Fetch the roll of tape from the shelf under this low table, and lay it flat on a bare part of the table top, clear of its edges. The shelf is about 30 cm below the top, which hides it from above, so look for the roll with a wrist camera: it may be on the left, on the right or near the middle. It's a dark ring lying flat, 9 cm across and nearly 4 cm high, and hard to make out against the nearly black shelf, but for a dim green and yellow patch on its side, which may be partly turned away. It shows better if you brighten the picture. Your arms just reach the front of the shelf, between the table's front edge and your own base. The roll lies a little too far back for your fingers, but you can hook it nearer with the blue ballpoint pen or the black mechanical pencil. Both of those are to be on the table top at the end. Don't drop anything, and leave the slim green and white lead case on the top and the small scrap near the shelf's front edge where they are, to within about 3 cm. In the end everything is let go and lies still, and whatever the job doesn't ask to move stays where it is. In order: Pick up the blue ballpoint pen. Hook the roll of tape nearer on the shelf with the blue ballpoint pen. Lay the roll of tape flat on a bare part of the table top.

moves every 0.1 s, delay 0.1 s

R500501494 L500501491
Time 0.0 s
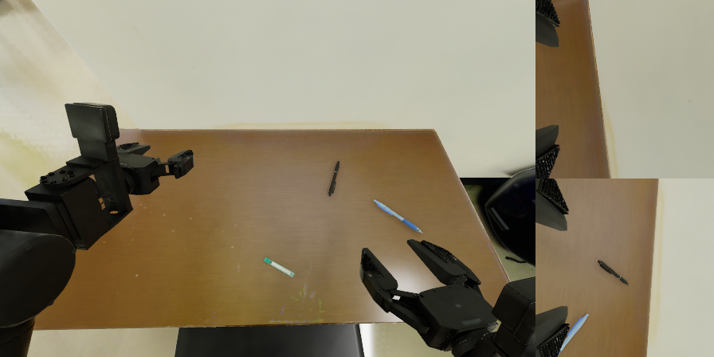C564 R560599268485557581598501517082e577529136 L447598320509557581599503487083e435560186

R501502487499501500500 L500502483
R502507471498502500500e516474488 L501505462498499500500
R502508460497503499500e521464485 L501506446498498500500e489484449
R500512449496502499500 L502509435497497499500e486476438
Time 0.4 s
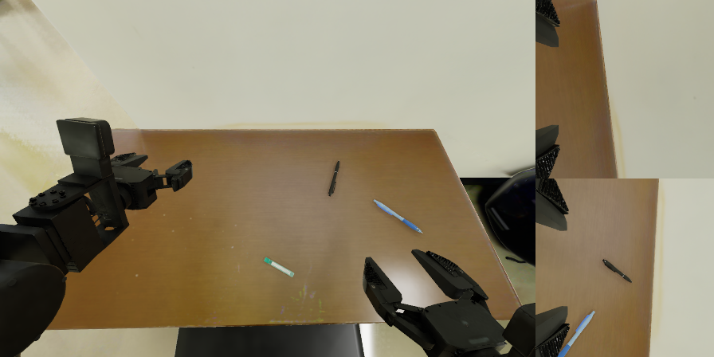C564 R561600261487557581599501515082e579523133 L447598311508558581599503488083e435557177

R499511448496503500500 L501511431497498500500
R502513447496504500500e513462489 L502510431497498500500
R502512448496504500500e520465495 L501511430497498500500
R500512447495502500500 L501510430497498499500e489449445
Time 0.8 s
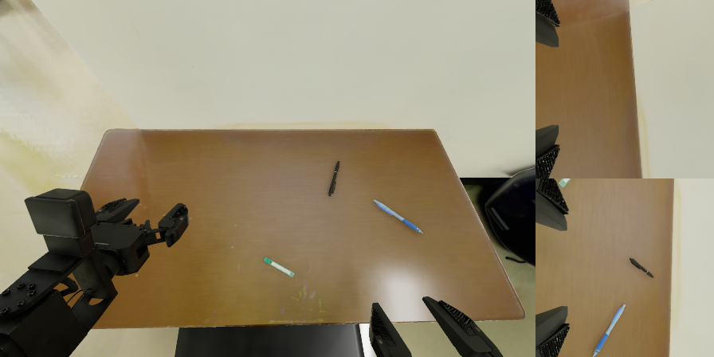C564 R562603242492560579599501510082e583508127 L448600285506559580600502491083e431545154

R500511447496503500500 L501511429496498499500e485444452
R502512449496503500500 L503511429496499500500
R501515450495503500500e510484501 L504511429496498500500
R501518456495503499500e514493503 L503511429496498499500
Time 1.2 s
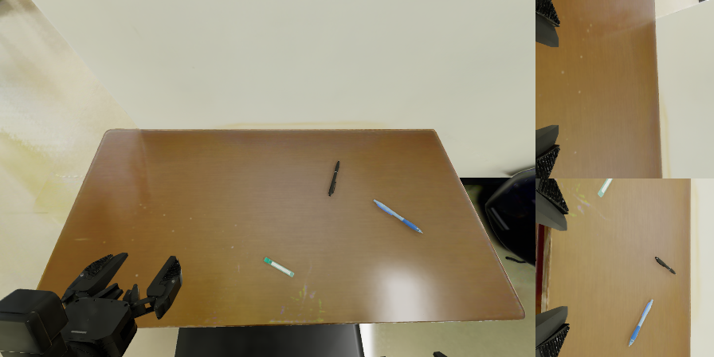C564 R563607223495564577600501506082e584498125 L448603259504561579600502494083e428525135

R499521459495502500500 L502512429496498499500e490446480
R499525464495502500500 L502511429496498499500e486451487
R501528468495501500500 L504511428496499499500
R501532475495501500500e505518505 L504514431496498500500
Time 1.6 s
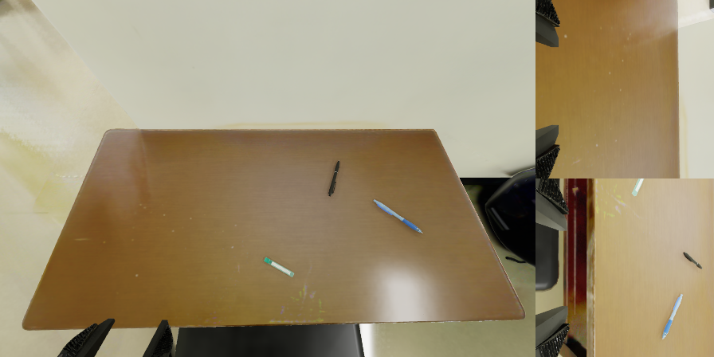C564 R563616207497569573600501503082e586498126 L449606233502563577600500497083e427506127

R501536478495501500500e506523507 L502517435496498500500
R498540484495500500500 L502523444495498499500e495492500
R499543487494501500500 L502529451494499500500e491503503
R499547491494500500500 L503537462494500500500
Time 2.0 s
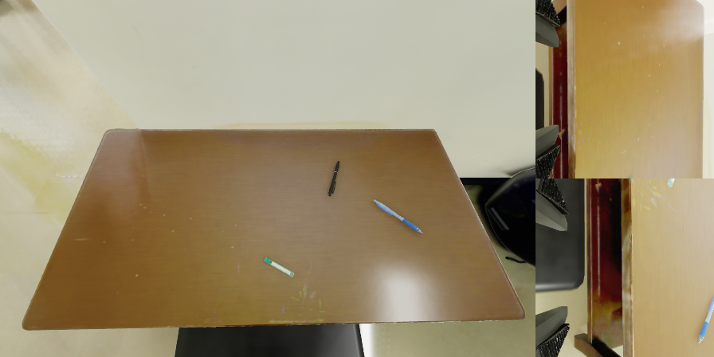C564 R563630199498574567600501501082e586507128 L449613209500568574600500500083e428498125

R499549493494500500500e501535514 L503543469494499499500
R500549494493500500500e502536517 L501552479493499499500
R499547495493499500500 L501558486492500500500e500541513
R498539496495499500500 L500561492492500500500e498545517
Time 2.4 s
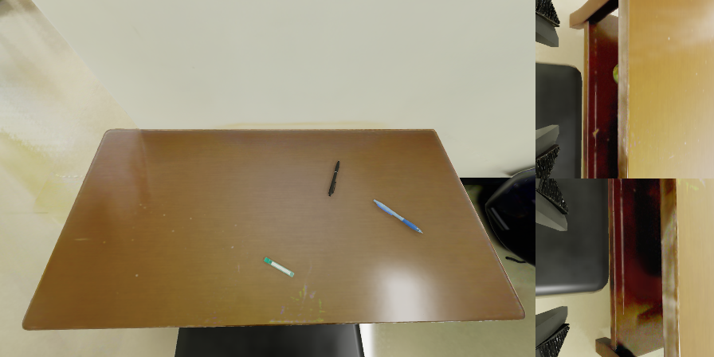C564 R564650196499580560600501501082e585519132 L450632197500575566600499501083e429508127

R499533496496500499500 L501562494492501500500
R500523497 L501553496494500500500
R499514499498500500500e507512511 L501544498495500500500
R499506499e512506509 L501529499497500500500e498522515
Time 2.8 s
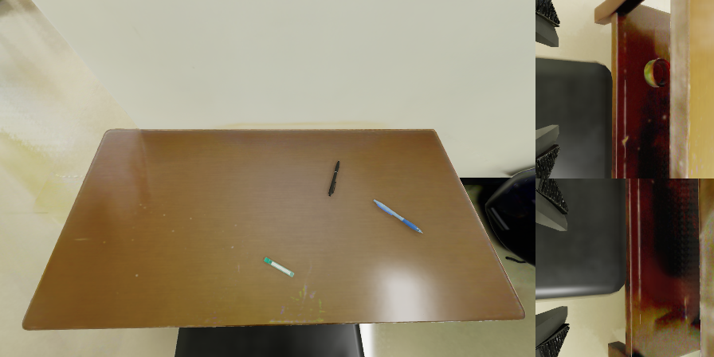C564 R563661194499583556600500501082e582527136 L450655193500581558600500501083e430523133

R498502501 L500518500498500500500e493515512
R497500500 L501508500
L500503501
hold
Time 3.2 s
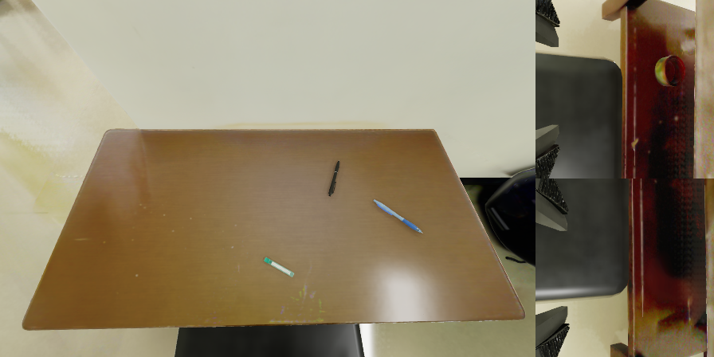C564 R563662194499583555600501501082e585529138 L450661193500583556600499501083e430529137

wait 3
R501492503501499501500
R502483506502497501500
R505464511503493501500
R507448516504491502500
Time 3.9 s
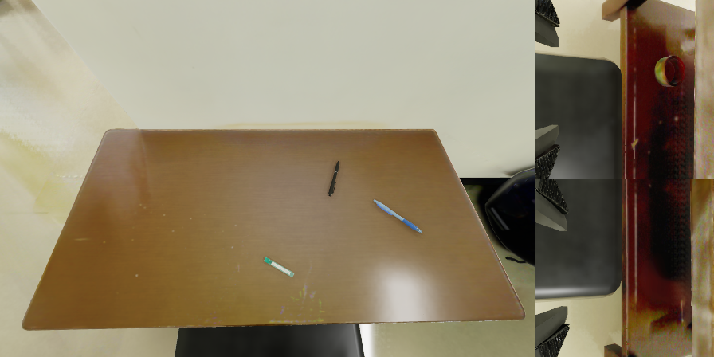C564 R564657196496582557600502504082e589525138 L450661193500583556600500501083e430529137

R508438520506490503500
R506436520506490503500
R508440522506489503500
R511444525506489503500
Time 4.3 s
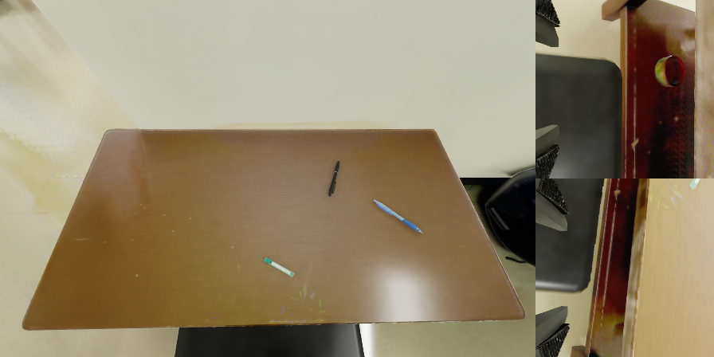C564 R567634205485577562598504519082e605509139 L450661193500583556600500501083e430529137

R517455531507488503500
R520464536507487503500
R529479543507487502500
R532488548507487503500e521499526
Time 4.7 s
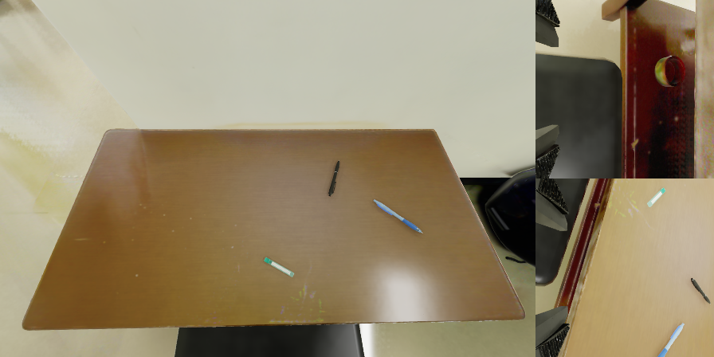C564 R573617218470570565593507536082e620497148 L450661193500583556600500501083e430529137

R539497552508486502500e516510525
R542501557509486502500
R544504559509487501500
R543504559509487501500
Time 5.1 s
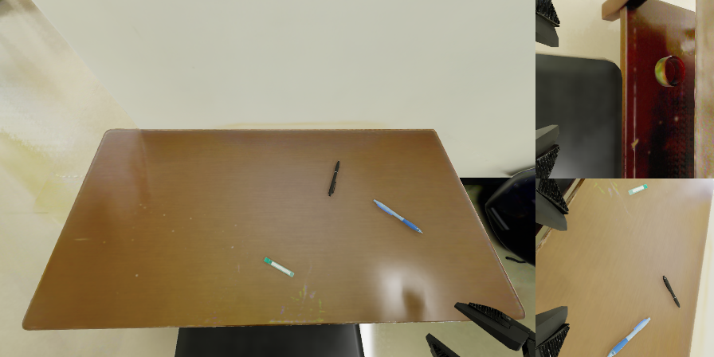C564 R587615238453561564584507554082e627502160 L450661193500583556600500501083e430529137

R542505557508487502500
R543505558508487502500
R540506557508488502500
R536507557508490502500
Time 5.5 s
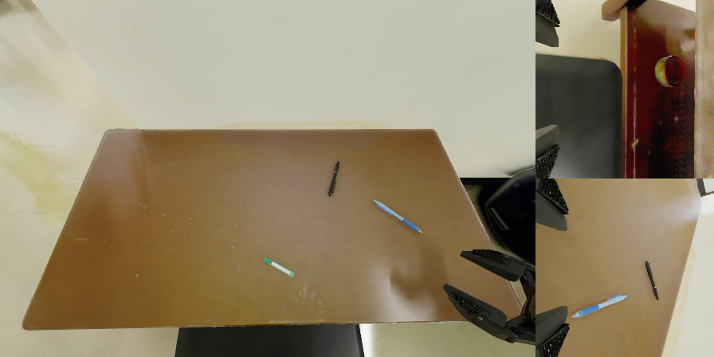C564 R601617259438552559570504571082e627517173 L450661193500583556600500501083e430529137

R517515544505495501500
R500521534503499499500
R490519517
R492512511
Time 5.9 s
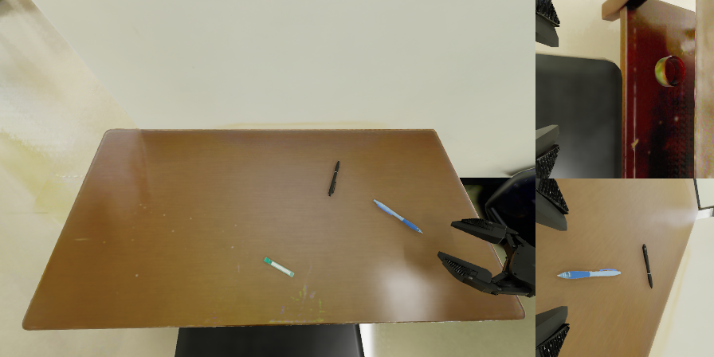C564 R606623275433548557565501576082e620535186 L450661193500583556600500501083e430529137

R497506505
R498502501
hold
hold
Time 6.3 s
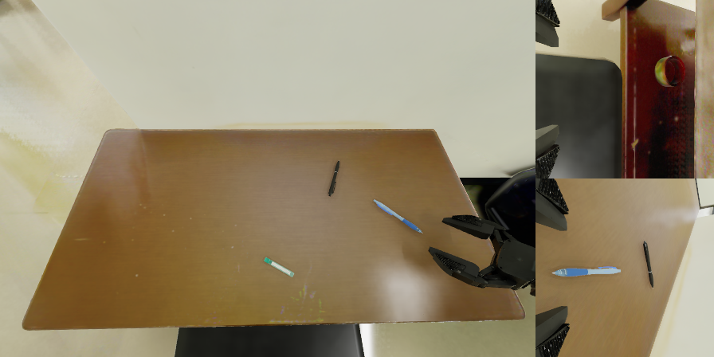C564 R604625277433547557565500576082e618537189 L450661193500583556600500501083e430529137

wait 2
R499502501500500500483
R498504504500500500483
R497504505500499500485
R497503506500499500475
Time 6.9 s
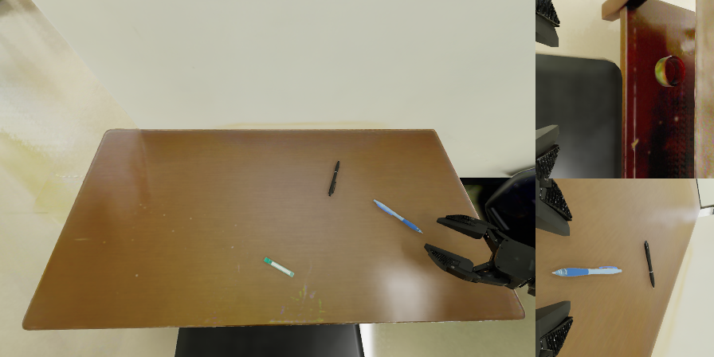C564 R604626277433548557565500576070e617538189 L450661193500583556600500501083e430529137

R497503507500500500481
R496503505500500501486
R496504505500500501477
R497504506500500500481
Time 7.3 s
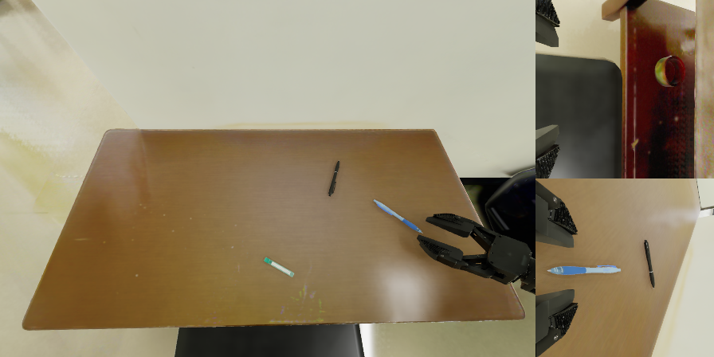C564 R603627279432547556564501577047e616540192 L450661193500583556600500501083e430529137

R497503506500499500486
R497504504500500500492
R497505504
R496505503
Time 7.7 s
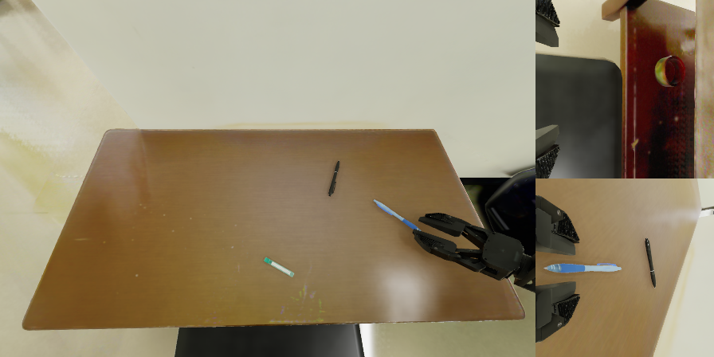C564 R602629281432548556564501577031e614541194 L450661193500583556600500501083e430529137

R496505504
R496505504
R497505503
R497505503
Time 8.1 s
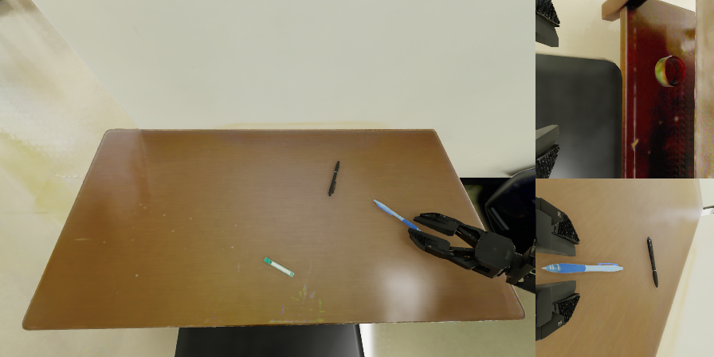C564 R601631282432548556564501577029e612543196 L450661193500583556600500501083e430529137

R496506503
R496505503
R500500500
R500500500500500500500
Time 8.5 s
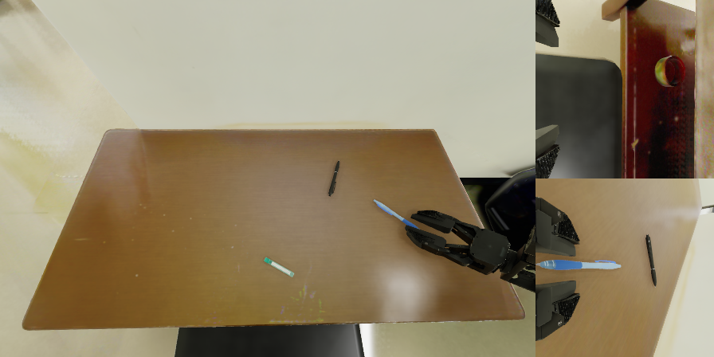C564 R600631284432547557564500577029e611545198 L450661193500583556600500501083e430529137

hold
hold
R499500500500500500470
R499500500500500500470
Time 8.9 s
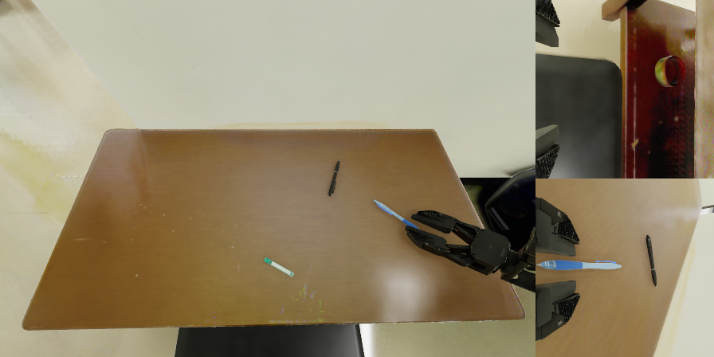C564 R600631284432547557564500577025e611544198 L450661193500583556600500501083e430529137

R500501500500500500478
R501502499499500500491
R501502499499500500491
R501502499499500500491
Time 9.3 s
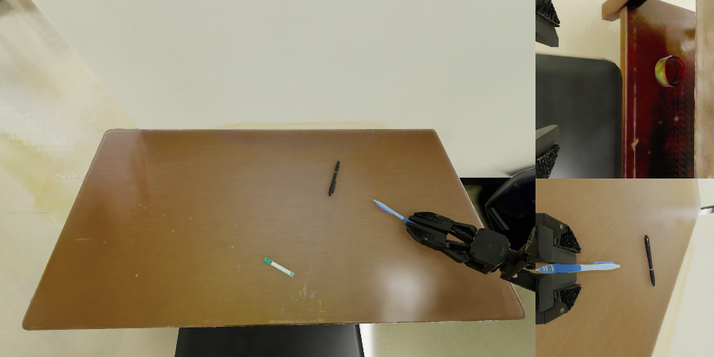C564 R600631284432546557564499577009e611545198 L450661193500583556600500501083e430529137

R501502499
R500502499
R500502498
R500502498
R498495498 L501492502501502499500
R496489498 L502484505502505498500
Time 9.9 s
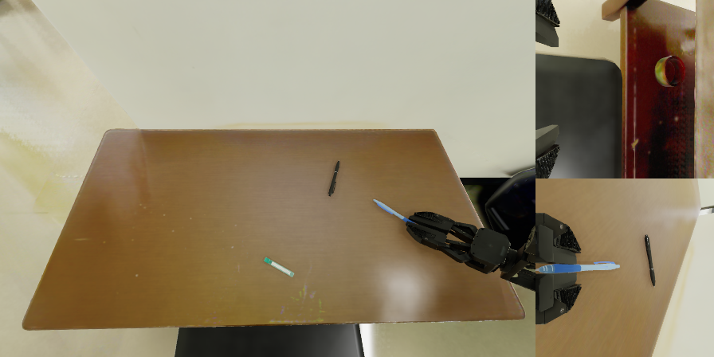C564 R600631284432547557564500577009e612544198 L450661194500583556600499500083e429528137

R483480498500495500491 L506465511503511496500
R470474499501492500491 L507450515505515495500
R449482498501488501491 L508441518506518495500
R434494495500485501491 L509440516506519494500
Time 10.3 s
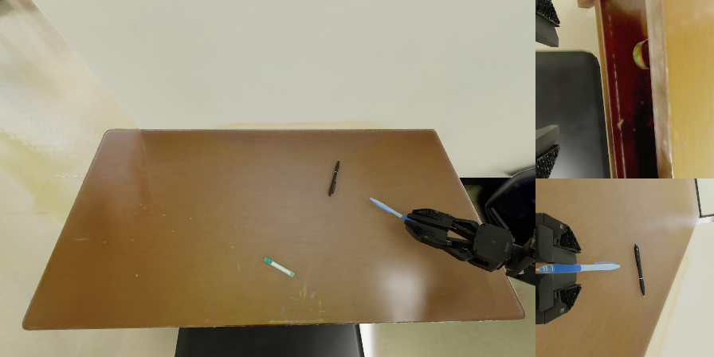C564 R592624284429548552559499581009e617539192 L452646199514579559599494484083e417519136

R427500495500484501491 L510442520506519494500
R428497499501484502491 L509445522506519494500
R429497500501484502491 L511454528506520494500
R429497499501484501491 L512463533507521493500
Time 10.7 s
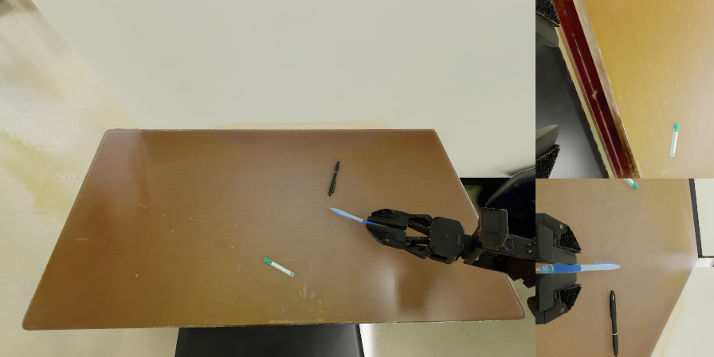C564 R565625281419548535540501592009e615540194 L456624207537572559590489458083e400506143

R430497499501484501491 L514475541508521493500
R429497499500484501491 L515483547508522493500
R431497500500484501491 L516493556508522493500
R432496500501484502491 L516500561509522493500
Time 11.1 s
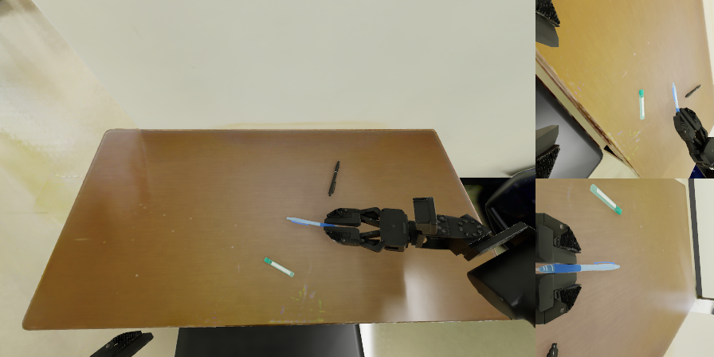C564 R537626280414548516519501598009e609546201 L462615223561562550571485431083e389507157

R443497500501487501491 L516504563509522494500
R454499500500490500491 L516503564509522493500
R471498500500493500491 L517502566510522493500
R481498501500496501491 L518502566510521492500
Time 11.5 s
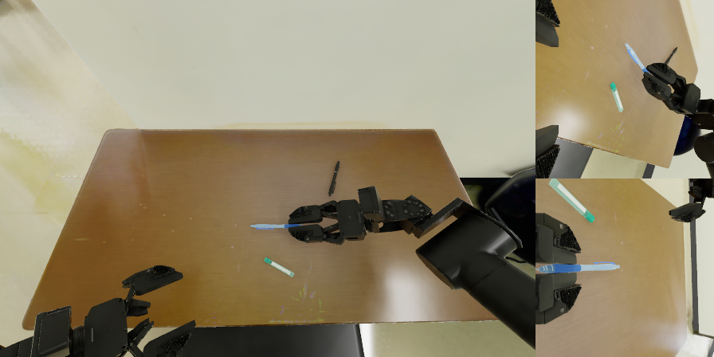C564 R516625279412547501502501600009e600551209 L469617244581550531543487411083e390525173

R493500501e492504502 L519501567510521492500
R497499500 L519502567510521492500
R500498501 L524504560509519493500
L528507552507516495500
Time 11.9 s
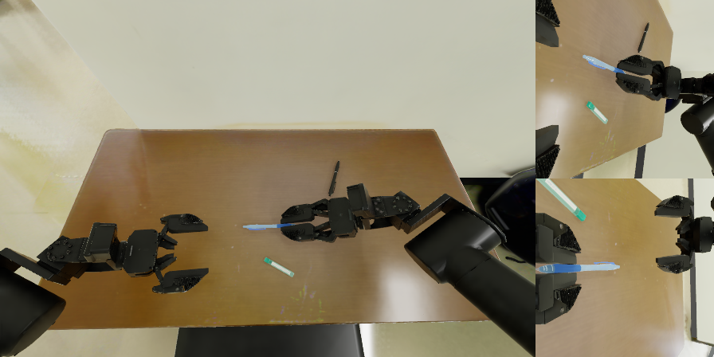C564 R513625279412547499499501600009e597552210 L476619267592538509512494401083e403545194

L532510531504509497500
L534512516502503499500
L525512502
L518508500
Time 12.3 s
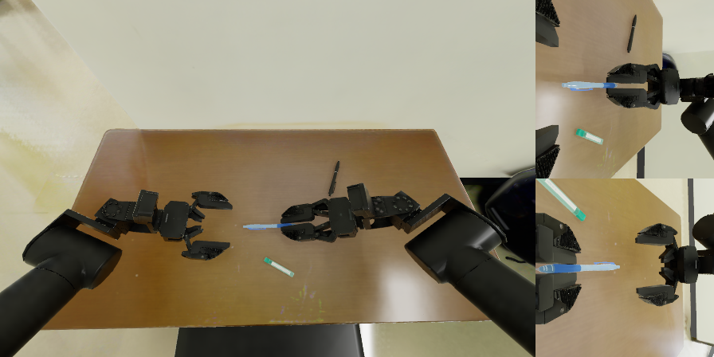C564 R513625280412547499499501600009e597552210 L487624278594535500501499400083e418553212

L508503501
L504500499
L502499500
hold
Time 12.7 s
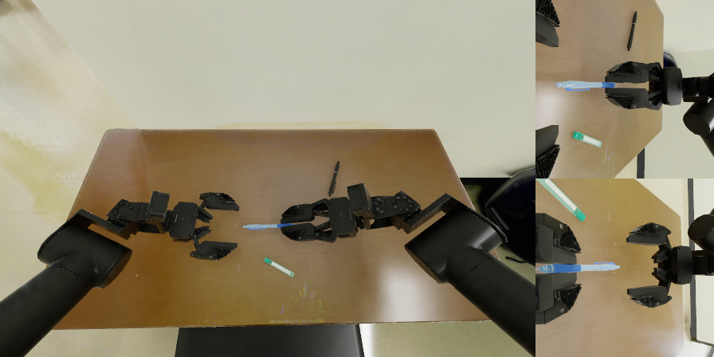C564 R513625279412547499499501600009e597552210 L490625278594535500501499400083e421554213

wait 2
L503500500501500499490
L506501500501500499490
L510502500500500500471
L512502501500500500475
L514501500500500500463
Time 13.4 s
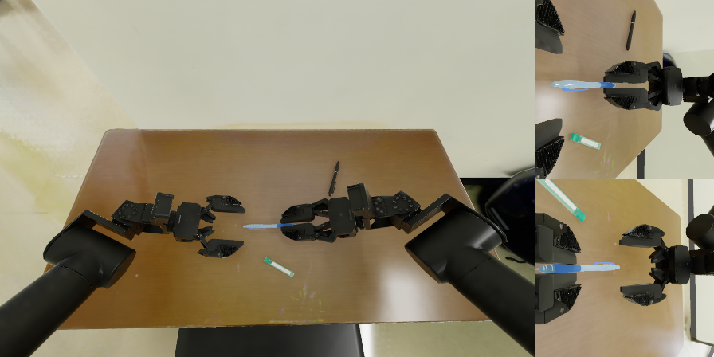C564 R513625279412547499499501600009e597552210 L493626278594534501501499400066e422554213

L513501500500500500474
L510501500500500500477
L507501499500500500487
L504500499500500500465
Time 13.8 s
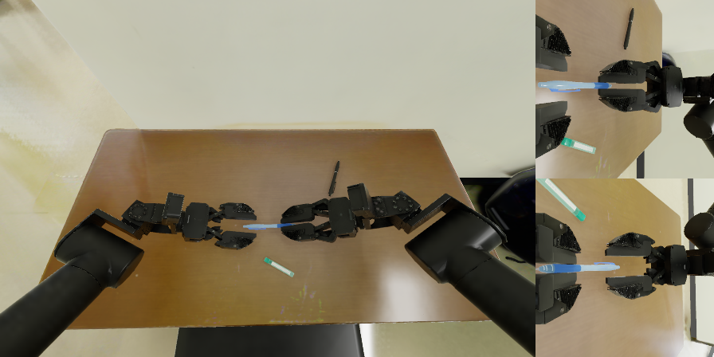C564 R513625279412547499499501600009e597552210 L497626278594535501501500400033e424555214

L502500499500500500470
L501501499499500500479
L500501499499501500491
L500501499500501500491
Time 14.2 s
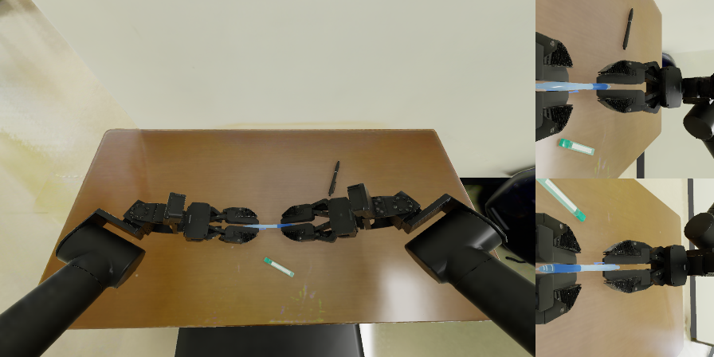C564 R513625279412547499499501600009e597552210 L498626278594534501501500400010e424555213

L500501499500500500491
hold
hold
hold
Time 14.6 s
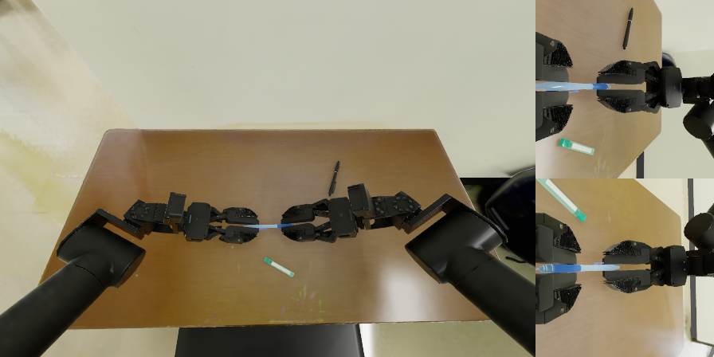C564 R513625279412547499499501600009e597552210 L498626278594534501501500400010e424555214

hold
R499500500500500500532
R499500500500500500532
R500500500500500500527
R500500500500499500512
hold
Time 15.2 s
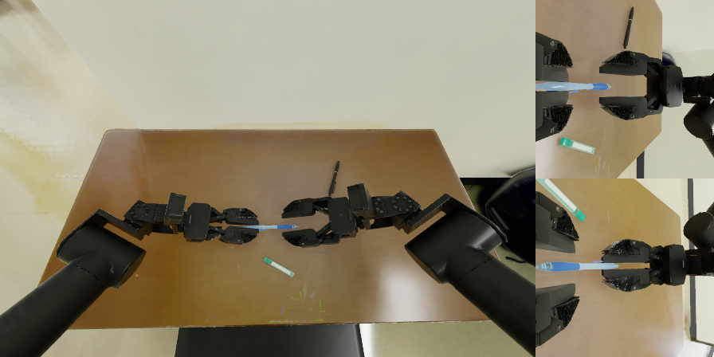C564 R513625279412547499499501600038e597552210 L498626278594534501501499400010e424555214

hold
hold
hold
R508499499
R516497500
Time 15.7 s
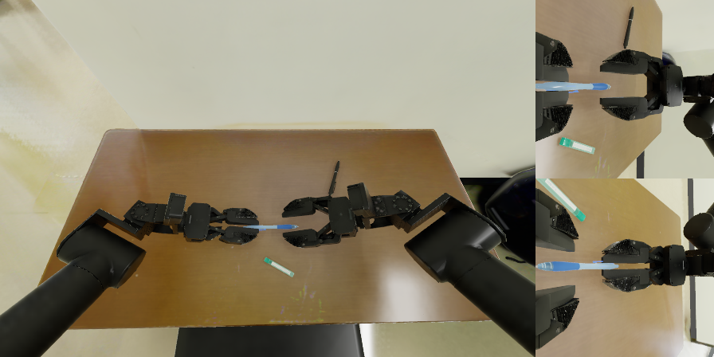C564 R513625279411546498498501600040e597552210 L498626278594534501501499400010e424555214

R534493501
R545489500
R547482501500501499523 L500494497498498499491
R541475501500501500523 L501489493497495498491
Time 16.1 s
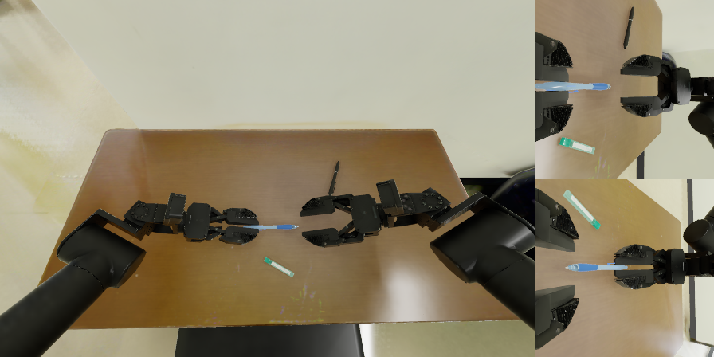C564 R526621279412547498498501600042e604549209 L498626278594534501501499400010e423555212

R532474500501500500532 L499479482493489497491
R525478500501500499522 L497472472490485495491
R515485499500500500519 L486481453486480493491
R510491499500500500511 L477493441484477493491
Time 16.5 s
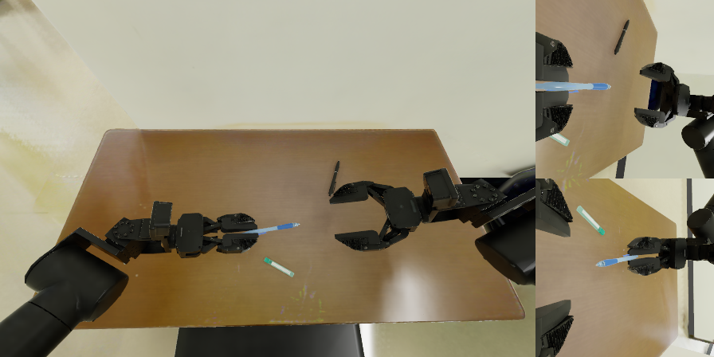C564 R538611280412547499499500600074e612543206 L497617272594529515519488403010e414552195

R505497499500500500505 L469505431481475493491
R502499500 L468506431481474492491
L467507430481474492491
L466507430481474492491
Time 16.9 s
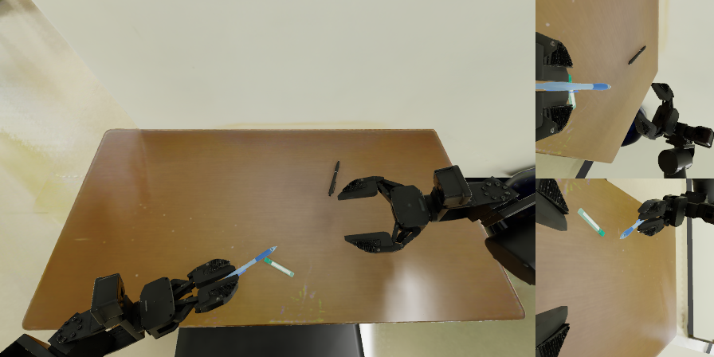C564 R540610280412547499499500600082e614541205 L485617248587526542549462421010e407541167

L466507432482473492491
L467507432482472492491e522465446
L467508432481473492491e526466451
L466507432481473492491
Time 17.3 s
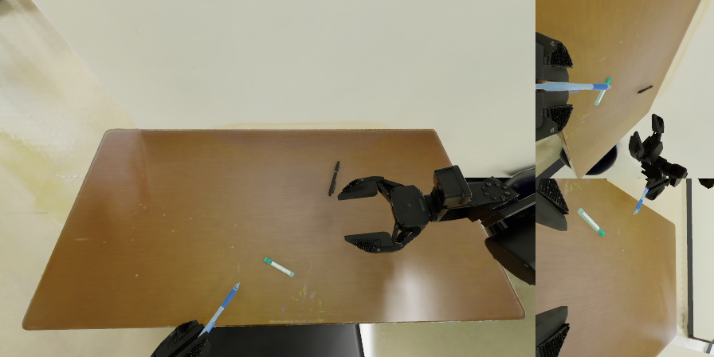C564 R540610280412547499499500600082e614541205 L471620222570530565567440456010e412527146

L466508438482472492491
L469510441482473492491
L475518459482473492491
L479525474482473492491
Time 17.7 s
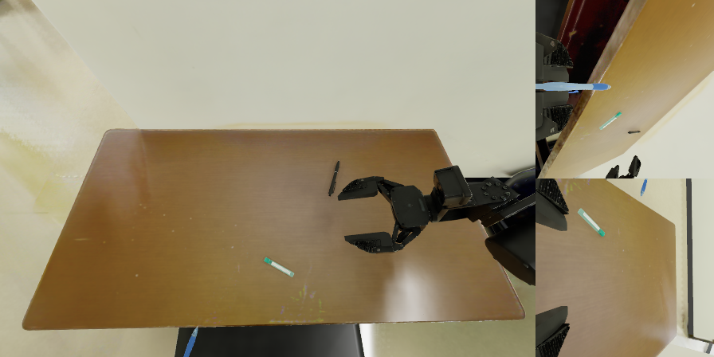C564 R540610280412547499499500600082e614541205 L458624199546542578567426501010e421517133

L486533495482473492491
L490538506482473492491
L494538517484473492491
L494539519485473492491
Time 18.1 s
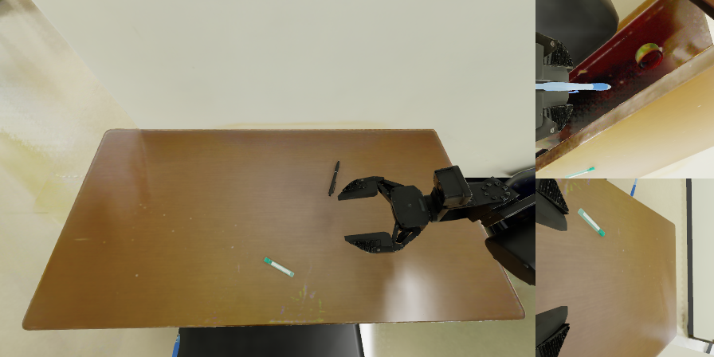C564 R540610280412547499499500600082e614541205 L452638196520560577550426545010e429518131

L494540523488475491491
L493540527490478491491e510532517
L493542534495482492491e505539525
L495542540500485493491
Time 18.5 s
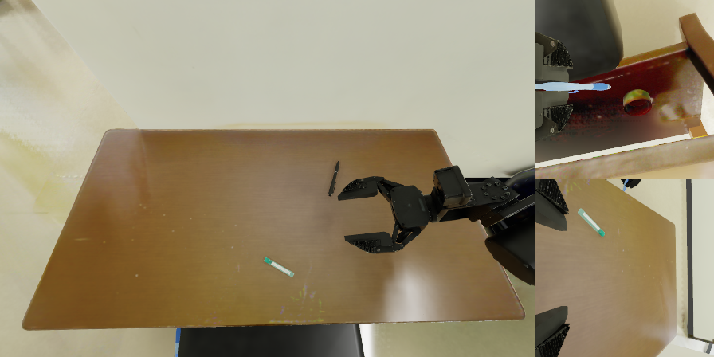C564 R540610280412547499499500600082e614541205 L449655204503572569521432570010e436529135

L496542546506489493491
L497541550509491493491
L493536545509493495491e505543553
L496529540508495495491e503536554
